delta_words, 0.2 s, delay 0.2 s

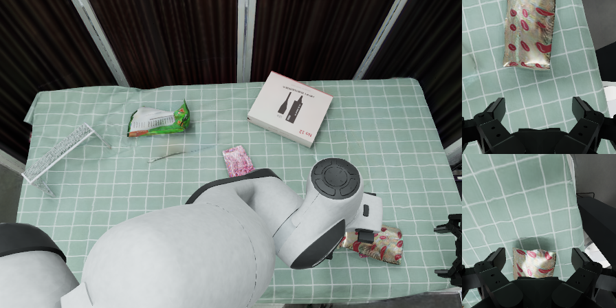R 460 771 89, -22 97 5, -21 0 -98, 85. L 218 773 139, 22 97 -5, -21 0 -98, 85. Camera 878, -1 92 39, 100 1 0

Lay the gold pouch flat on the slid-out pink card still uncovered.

R right 1 down 1 away 2 tipaway 0 close 1 L right 1 down 3 away 1 tipaway 0 close 1
